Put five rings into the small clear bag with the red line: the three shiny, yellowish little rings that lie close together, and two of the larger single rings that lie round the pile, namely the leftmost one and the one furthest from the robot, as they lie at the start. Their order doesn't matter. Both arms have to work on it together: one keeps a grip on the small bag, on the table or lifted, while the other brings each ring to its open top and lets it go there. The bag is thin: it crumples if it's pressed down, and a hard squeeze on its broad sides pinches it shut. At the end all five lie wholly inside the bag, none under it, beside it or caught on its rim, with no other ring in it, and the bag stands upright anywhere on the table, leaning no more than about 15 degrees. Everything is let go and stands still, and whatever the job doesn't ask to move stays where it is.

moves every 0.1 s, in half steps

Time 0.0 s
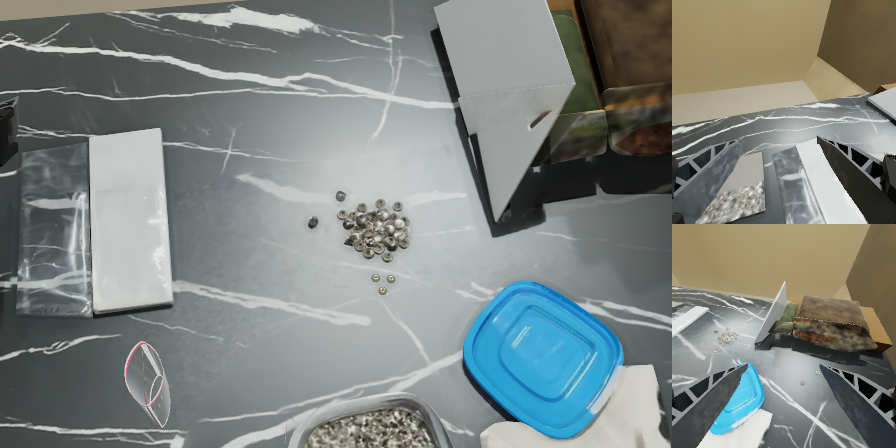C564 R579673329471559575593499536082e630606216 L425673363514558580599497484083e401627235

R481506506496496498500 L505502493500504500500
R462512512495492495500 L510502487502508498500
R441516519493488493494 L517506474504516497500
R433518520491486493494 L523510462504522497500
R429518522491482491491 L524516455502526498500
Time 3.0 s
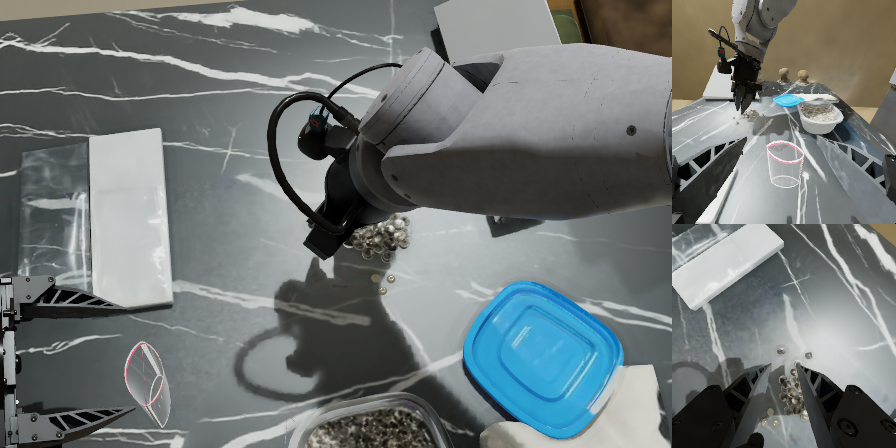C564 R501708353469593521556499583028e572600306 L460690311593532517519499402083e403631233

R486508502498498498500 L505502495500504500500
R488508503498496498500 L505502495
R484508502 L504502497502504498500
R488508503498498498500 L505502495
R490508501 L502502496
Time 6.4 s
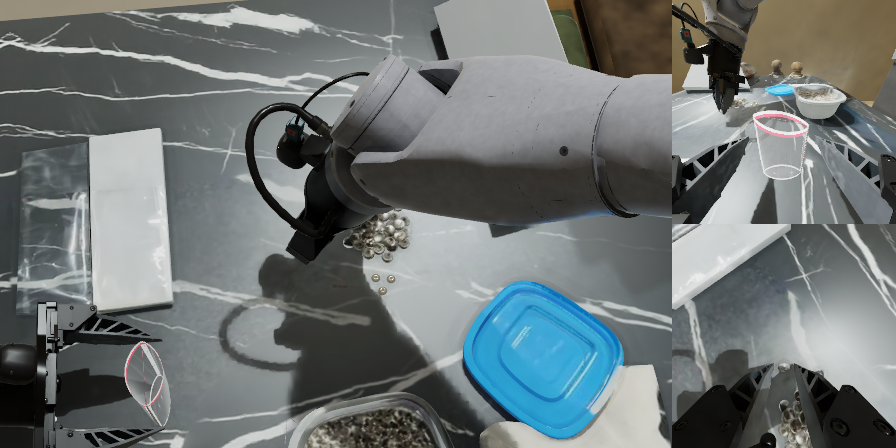C564 R497716355471594518553500585022e564606306 L464705311595531511512500401078e409637242

R500500500500500500495
R500500500500500500495
R500500500500500500495
R500500500500500500495
R500500500500500500495
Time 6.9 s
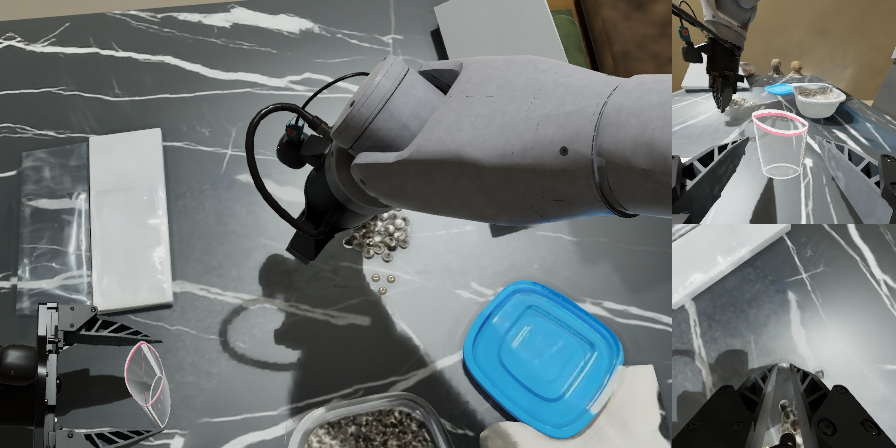C564 R497716355471594518553500585014e564606306 L464705311594531511512500401078e409637242

R500500500500500500495
R500500500500500500495
R500500500500500500495
R500500500500500500508 L500500500500500500490
hold
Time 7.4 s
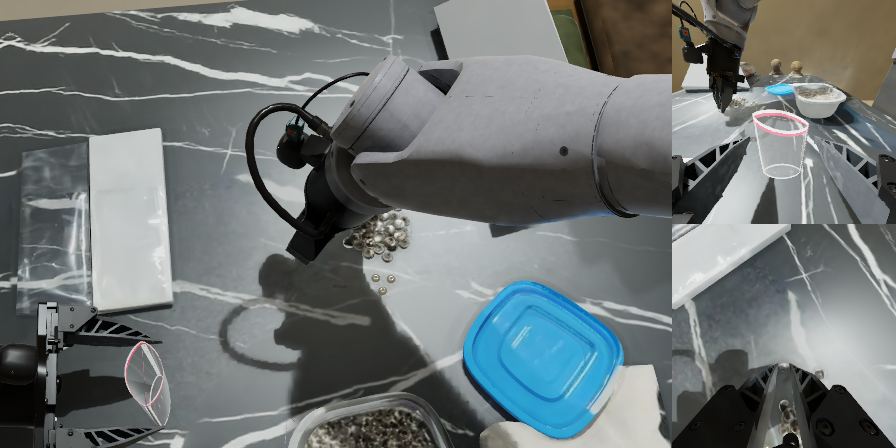C564 R497716355471594518553500585013e564606306 L464705311594531511512500401073e409637243

L500500500500500500470
L500500500500500500475
L500500500500500500485
L500500500500500500494
L500500500500500500494
L500500500500500500494
L500500500500500500504
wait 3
R498478500 L508490513500494500500
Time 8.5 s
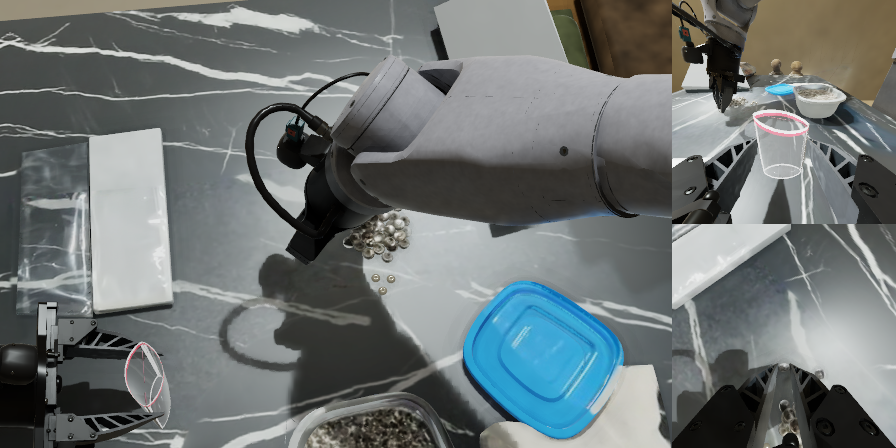C564 R497715355471594518552500585013e564605306 L465704311594531512513500401052e409637242

R498456500502498502500 L517482524500488500500
R494434499503496504500 L525484527500486500500
R494424497 L527492527500486500500
R493420495502498504500 L529496530500486498500
R483422488503496504500 L529498530500484498500
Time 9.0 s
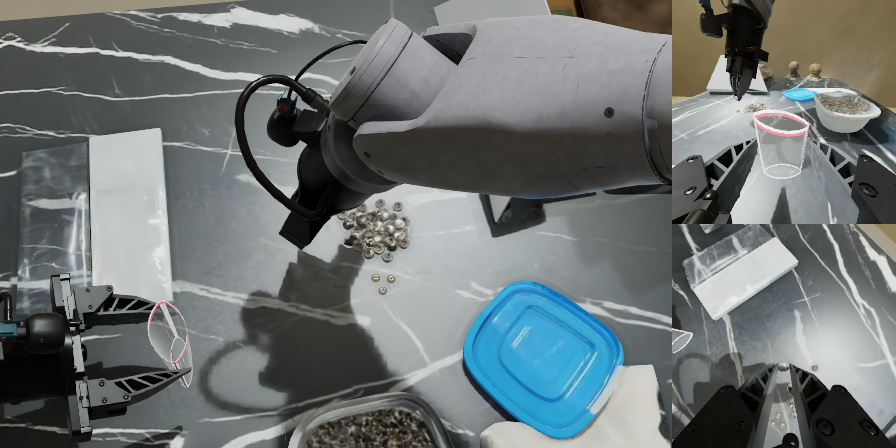C564 R495700353468593518550500587013e570596306 L470702320592531526527501404052e408636241

R478430479503496504500 L533500530498484500500
R473434473502496504500 L533500528498486500500
R470450466502496504500 L536500537500484498500
R466462462503496504500 L539504541500480498500
R476480469 L531502526500488498500
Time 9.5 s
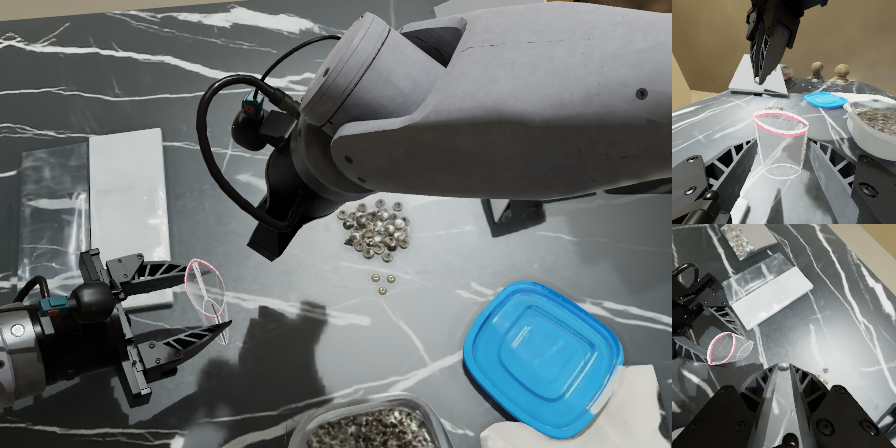C564 R488689344465592518547500588013e572589306 L477702330586531540542501409052e410638241

R477492475 L526504519498490500500
R477500477502500504500 L523506527498488500500
R473502471 L528504521500490498500
R481504474500498502500 L522506517500490500500
R488502486 L513504508
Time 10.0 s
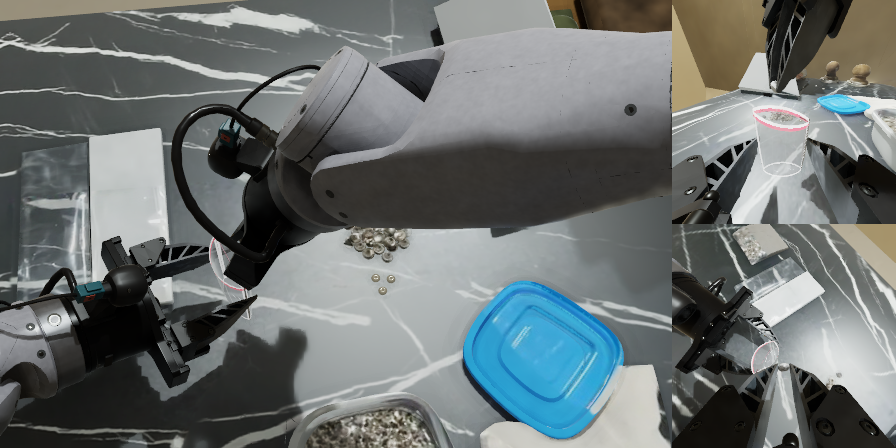C564 R484689339464591519546500589013e571590306 L481703336582531548551501414052e412640241

R491506491 L514502504
R493510495 L511504507500496500500
R495512495500498502500 L511504509
R496512498 L511504505500498498500
R498512498 L509504505498496498500
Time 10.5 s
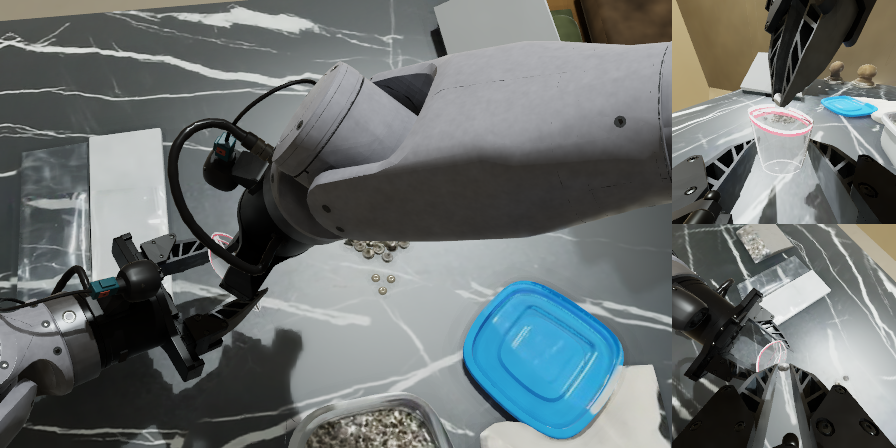C564 R483691338463591519545500589013e571592306 L483704338580531551553501415052e413641242

R497510496 L507504507
R497510496 L509502505500496500500
R498508498 L508502503
R500504500 L506502499
L504502498
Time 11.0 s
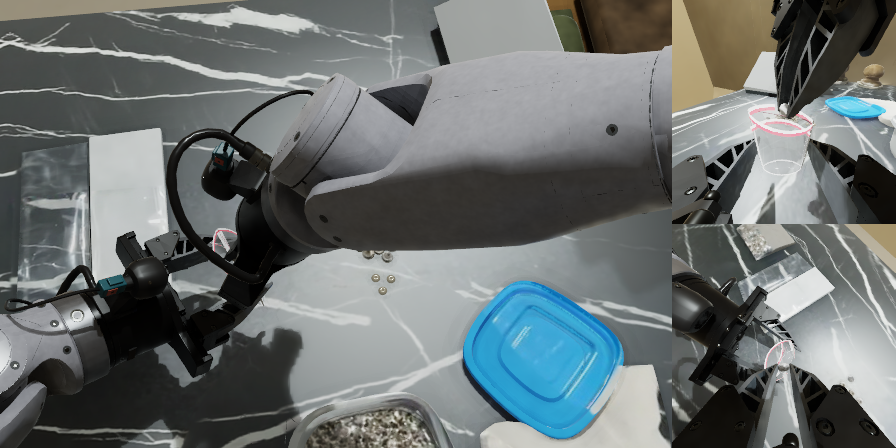C564 R482693337463591518545500589013e570593306 L484704339579531553555501417052e413642242

L504500498
L504500498
L504500498
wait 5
L500506500498500502500
L502512500495500505500
L502512502495500507500
L503506504495500509500
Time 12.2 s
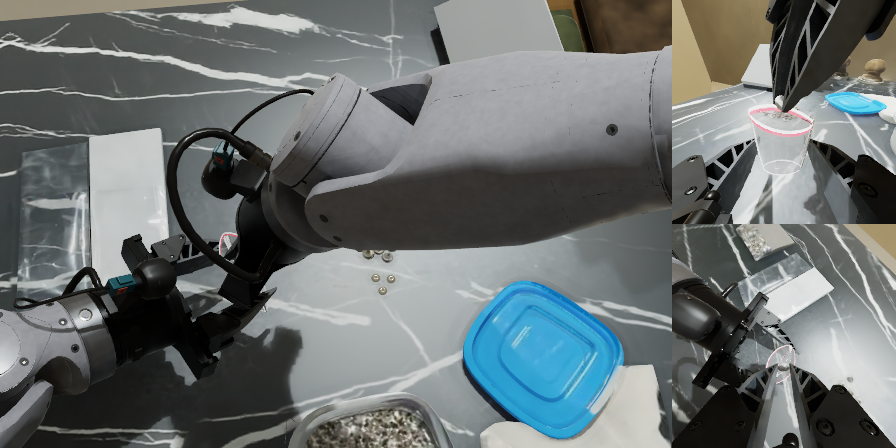C564 R482693337463591519545500589013e570593306 L485707339578536552555500417052e414642242

L503504504495500509500
L502502504497500508500
L498500504
hold
L496500502
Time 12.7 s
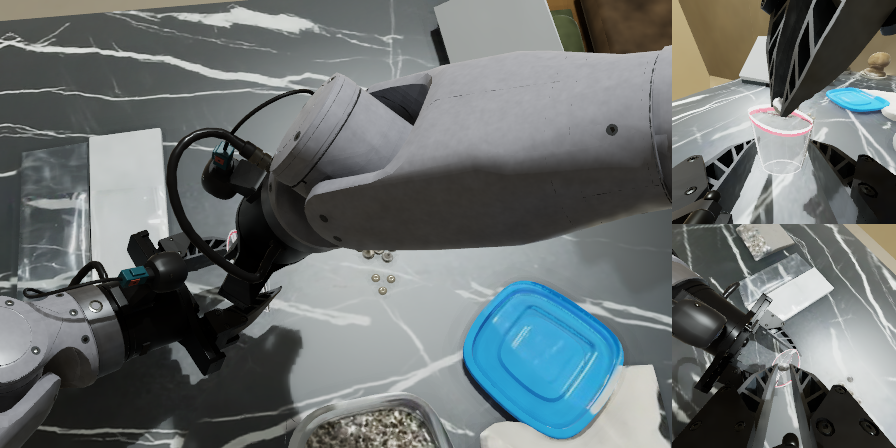C564 R482693337463591519545500589013e570593306 L485707339576540551555500417051e413642243

hold
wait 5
R500500500500500500514
R500498500500500500511
R500492500500500500506
R500486500
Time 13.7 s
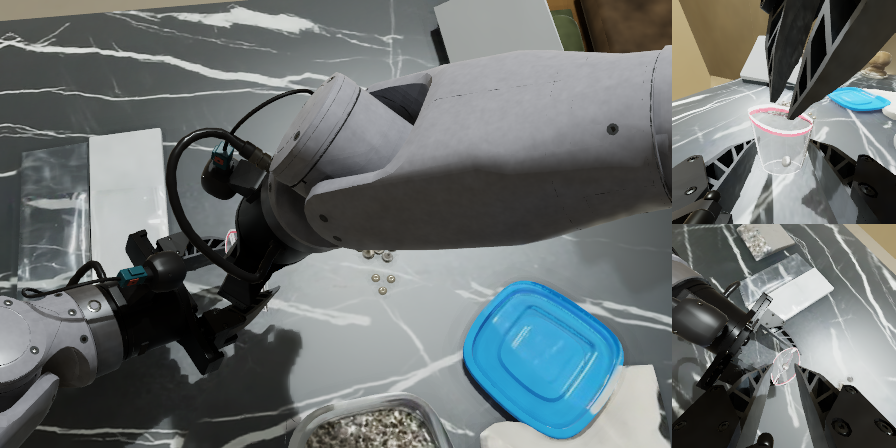C564 R482692337463591519545500589024e570593306 L485707339576540551555500417051e413641243

R508488513500506500500
R519492524500514500500
R533502540498524498500
R540508549496530498500
R542522551496532498500
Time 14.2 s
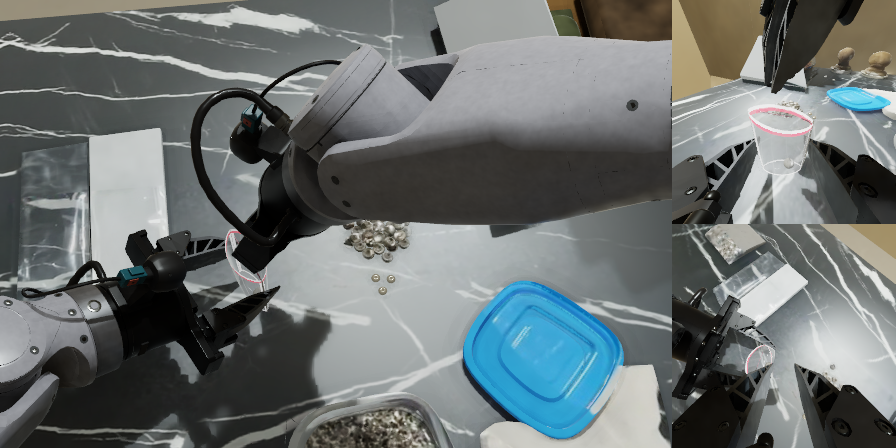C564 R489692345468592523560501580024e572594306 L485707339576540551555500417051e413641243

R541532547498532498500
R537542541496534498500
R534548536496534498500
R530550536496532498500
R525548529496528498500
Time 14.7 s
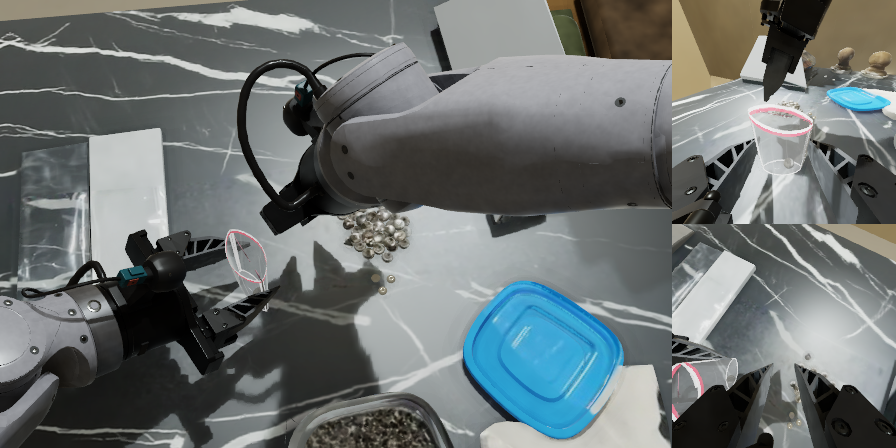C564 R498703356478593529581501559024e572601306 L485707339576540551555500417051e413641243

R516530520498518498500
R510524513498514498500
R510522515498516500500
R512524516498514500500
R511520511498512500500
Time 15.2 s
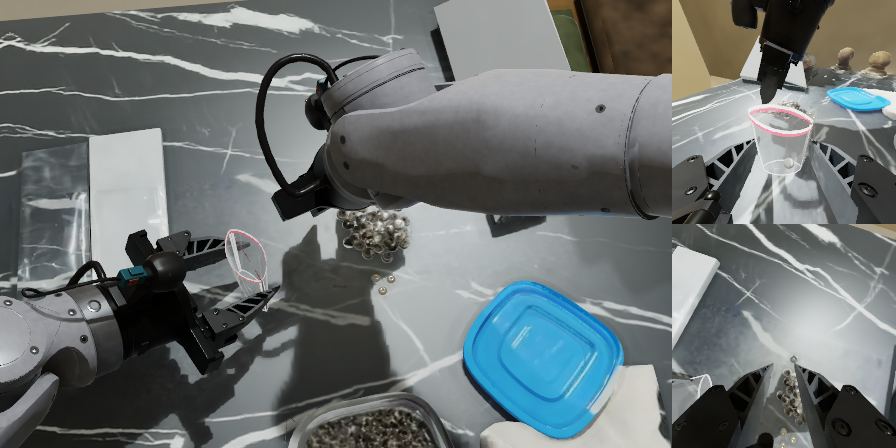C564 R502709360483594531588500548024e569606306 L485707339576540551555500417051e413641243

R507516509500510500500
R503512506500508500500
R503510504
R501508506498506500500
R503508506498506500500
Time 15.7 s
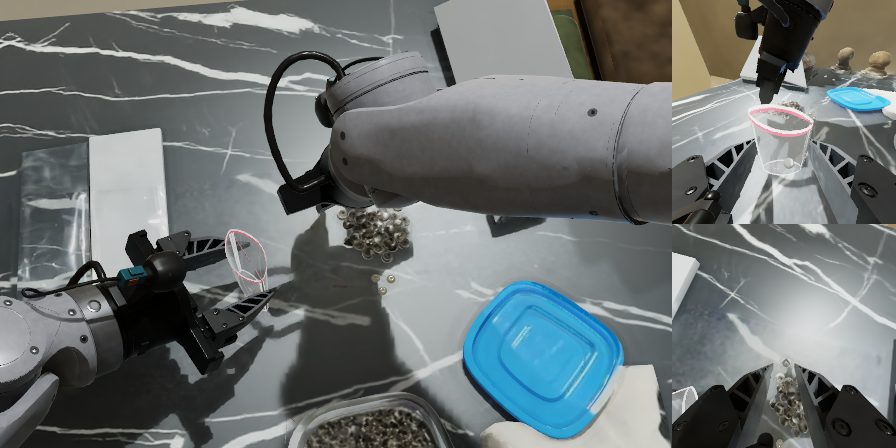C564 R503712362485594531591500542024e568608305 L485707339576540551555500417051e413641243

R502508504500504500500
R502508502500504500500
R500504502
hold
hold
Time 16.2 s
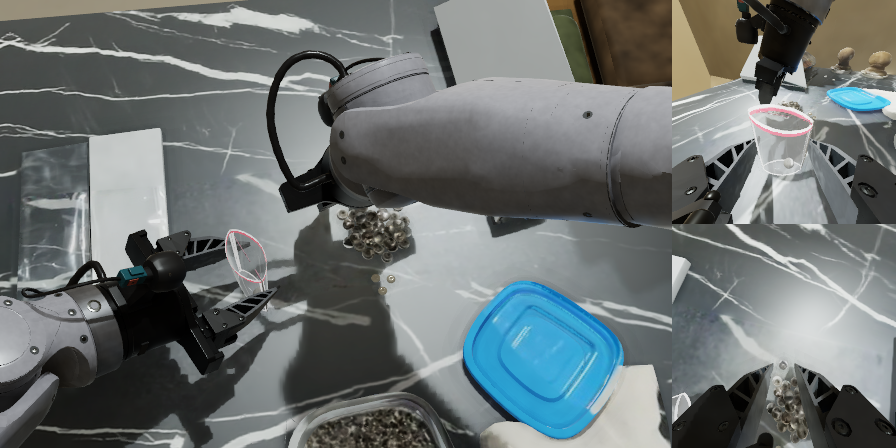C564 R504713363486594532592500540024e567610305 L485707339576540551555500417051e413641243

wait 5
R500506500
R500510500
R500512498
R502512498
R502512500
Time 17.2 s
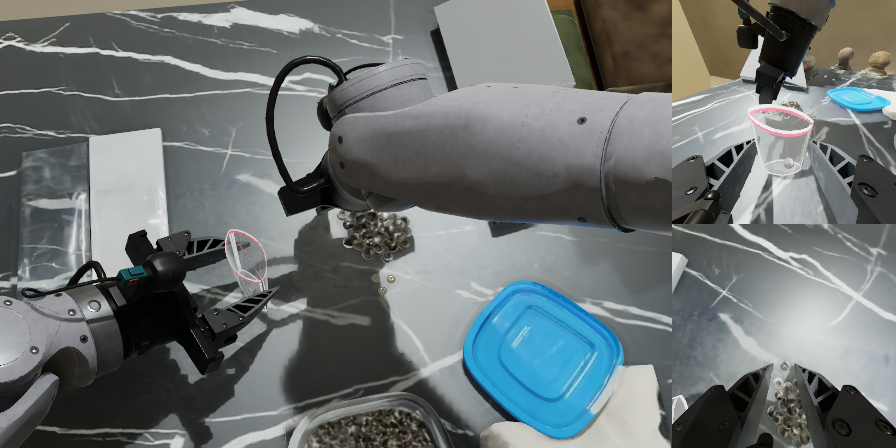C564 R504715363486594531592501540024e567611305 L485707339576540551555500417051e413641243

R502508500500500498495
R500504500500500498495
R502502500500500500495
R502502500500500500495
R504502500500500500495
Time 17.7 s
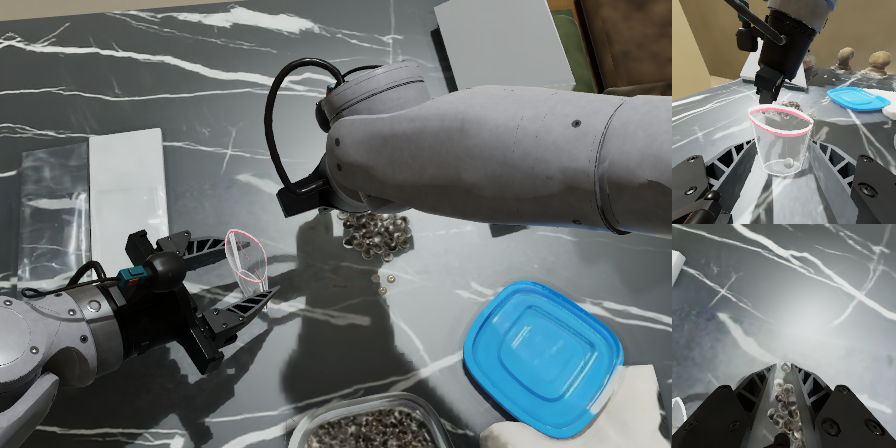C564 R503716363486594531592500540016e566611305 L485707339576540551555500417051e413641243

R504502500500500500495
R504502500500500500495
R502502500500500500495
R500500500500500500495
R500500500500500500495
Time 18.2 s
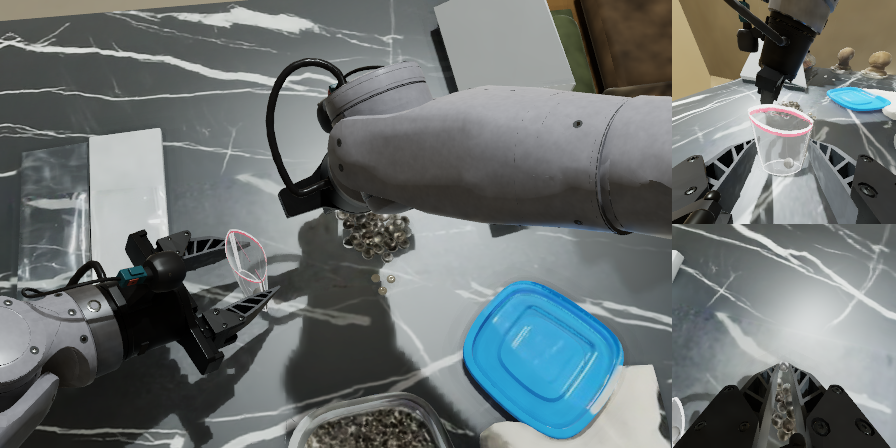C564 R504716363486594531592500540010e566611305 L485707339576540551555500417051e413641243

R500500500500500500495
R495488493500494500495
R491474489502486500508
R480450479504476502500
R473436471504468502500
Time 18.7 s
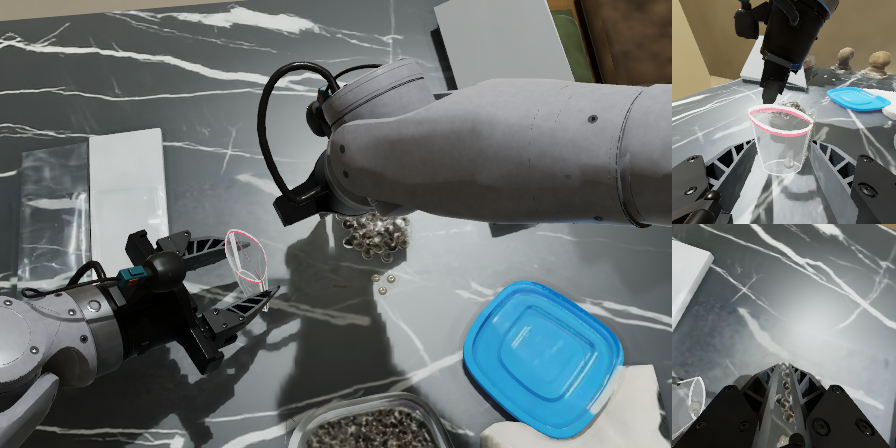C564 R501710359482593530586500551010e569607306 L485707339576540551555500417051e413641243

R466430462503464504500
R463432459503464504500
R463438457504466502500
R463440457504468502500
R461448455504468502500
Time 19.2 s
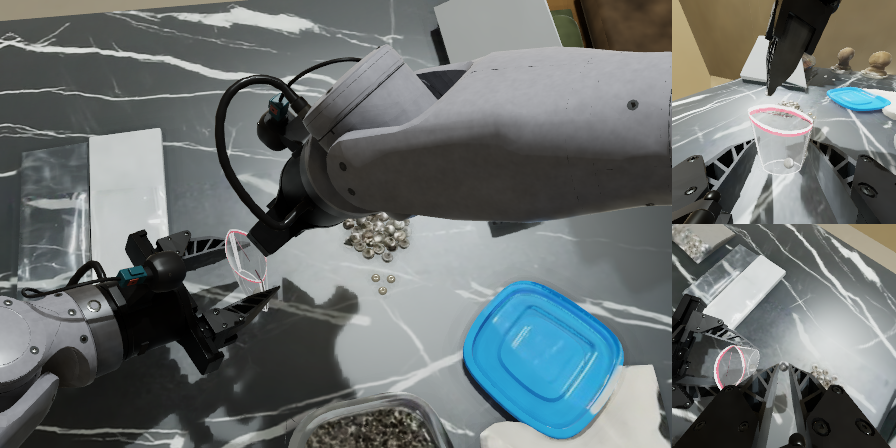C564 R492695348470592525566501575010e573596306 L485707339576540551555500417051e413641243

R461452457504468502500
R464470461502474502500
R471484472502482502500
R477494475502486502500
R480496479502488502500
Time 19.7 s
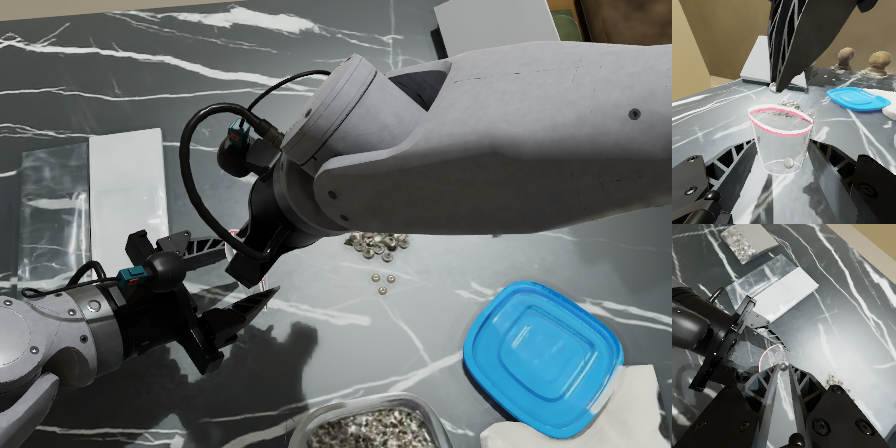C564 R485691340464591521552500586010e573593306 L485707339576540551555500417051e413641243

R486496486500492500500
R491502491500494500500
R493506493502494500500
R495510495
R495512493500494500500
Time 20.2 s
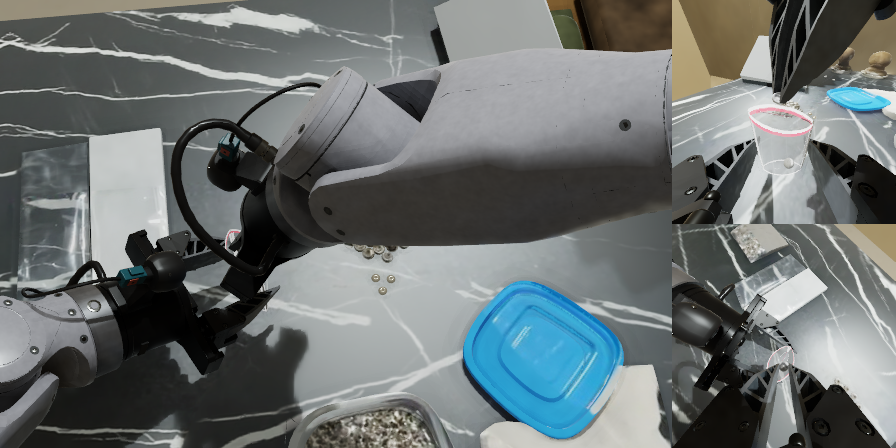C564 R483692338463591520547500588010e572593306 L485707339576540551555500417051e413641243

R495510495500494502500
R497510496500496500500
R496506498
R496502498
hold
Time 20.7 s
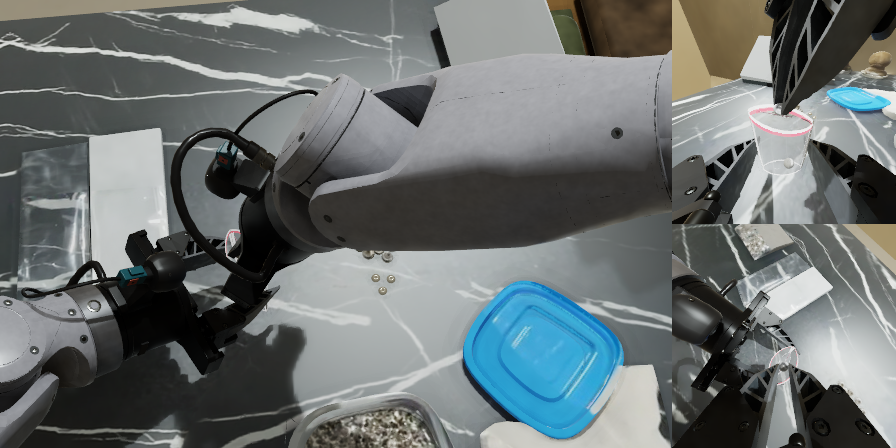C564 R483693338463591519545500589010e571594306 L485707339576540551555500417051e413641243

hold
hold
R498498498500498500514
R498498500500498500508
R500492500
R500486502
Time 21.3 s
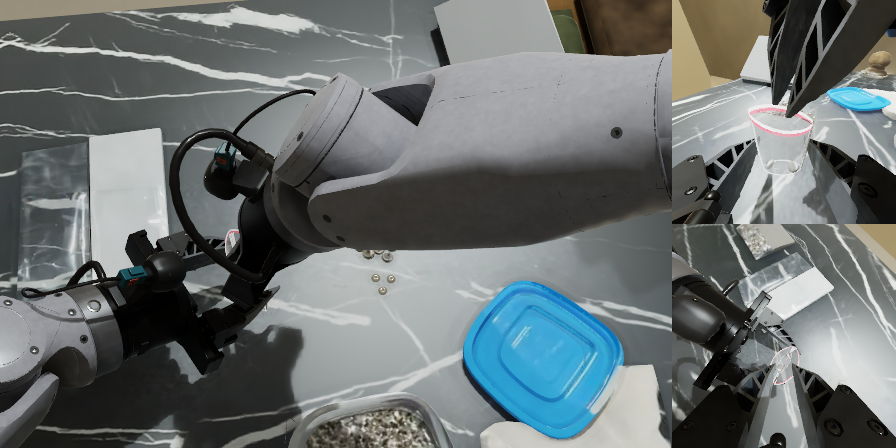C564 R483693337463591518544500590018e571594306 L485707339576540551555500417051e413641243

R510488501498508500500
R520492502496514498500
R536504500495524495500
R546512502493532495500
R551524498491534495500
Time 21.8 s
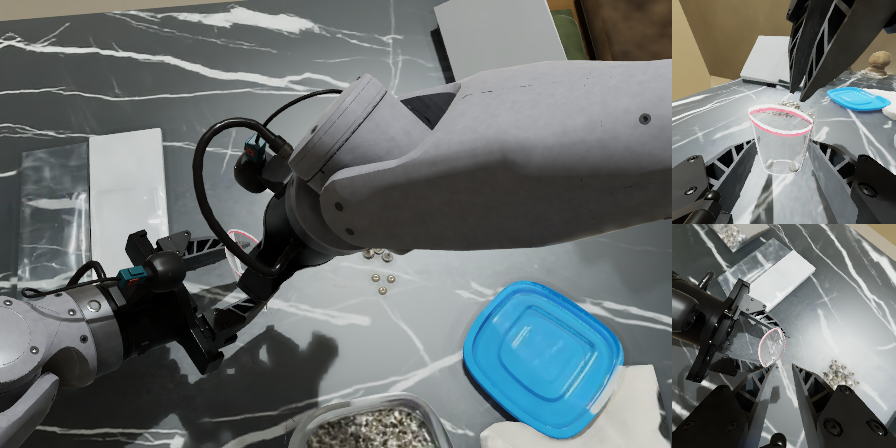C564 R491694337470593521561502579018e575594306 L485707339576540551555500417051e413641243

R548528500489534495500
R544532499489534493500
R544534501491536493500
R542536499491536493500
R542536499491534493500
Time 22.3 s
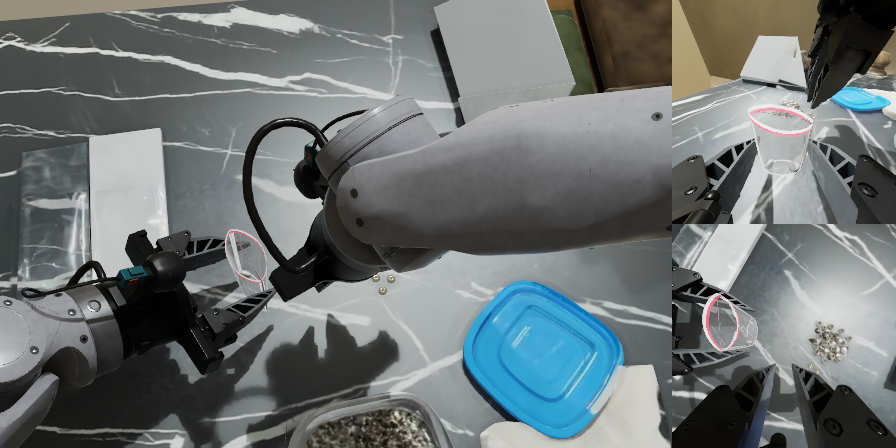C564 R502702337484597520583503556018e577599305 L485707339576540551555500417051e413641243

R540536501491534495500
R536534502491532495500
R526524503495522495500
R518518502496516498500
R514518500496516498500
